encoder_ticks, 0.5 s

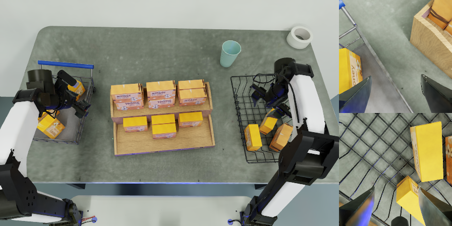R joints -10 109 97 -75 -2 35, 370 -364 123, 2 2 -100, -71 -70 -3, 50. L joints 8 90 70 -41 21 42, 388 296 142, 47 -29 -84, -60 -80 -6, 61. Camera -10 1 883, 43 -2 -90, 0 -100 3
1936,3288,3154,1200,2024,2445,50,2137,3069,2845,1577,2287,2521,61

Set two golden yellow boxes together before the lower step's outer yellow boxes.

1873,3314,3153,1210,2025,2303,52,2213,3146,2915,1582,2319,2515,62
